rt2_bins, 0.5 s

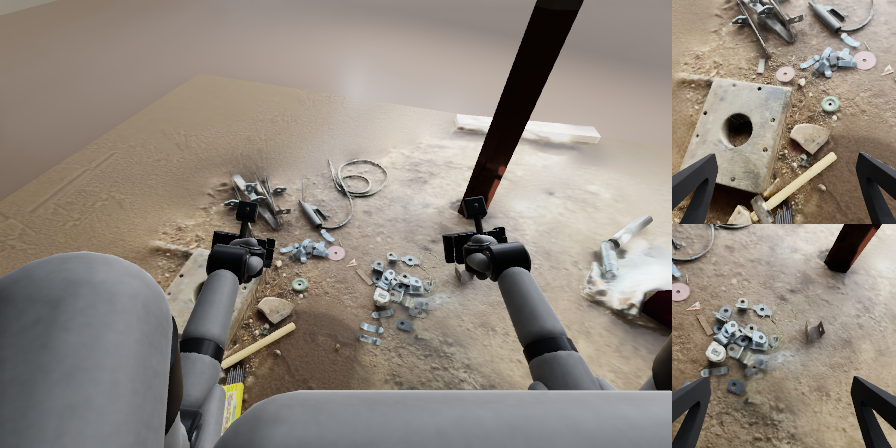R 599 -268 555, 75 -11 -65, 2 -98 19, 89. L 591 270 544, 73 12 -67, -2 -98 -20, 89. Base. Camera 65 59 1165, 70 -1 -72, 0 -100 1

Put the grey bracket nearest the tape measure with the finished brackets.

0 128 128 128 128 128 128 3 128 128 128 128 128 128 3 149 128 127
